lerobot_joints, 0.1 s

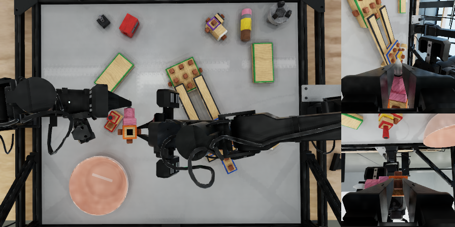R joints 7 101 69 4 6 4, -42 65 198, 1 87 -49, -100 2 2, 13. L joints 8 64 37 -3 6 93, 26 101 207, 0 -88 -48, 0 -48 88, 10. Camera -5 -6 716, 1 1 -100, -1 -100 -1
{"right_j1.pos": 7.2, "right_j2.pos": 101.4, "right_j3.pos": 69.5, "right_j4.pos": 3.5, "right_j5.pos": 6.2, "right_j6.pos": 4.4, "right_grip.pos": 16, "left_j1.pos": 7.5, "left_j2.pos": 64.4, "left_j3.pos": 36.9, "left_j4.pos": -2.7, "left_j5.pos": 6.0, "left_j6.pos": 93.4, "left_grip.pos": 13}

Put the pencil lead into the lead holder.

{"right_j1.pos": 7.0, "right_j2.pos": 101.4, "right_j3.pos": 69.4, "right_j4.pos": 3.7, "right_j5.pos": 6.7, "right_j6.pos": 4.6, "right_grip.pos": 0, "left_j1.pos": 6.8, "left_j2.pos": 64.4, "left_j3.pos": 37.4, "left_j4.pos": -3.7, "left_j5.pos": 5.8, "left_j6.pos": 92.6, "left_grip.pos": 0}
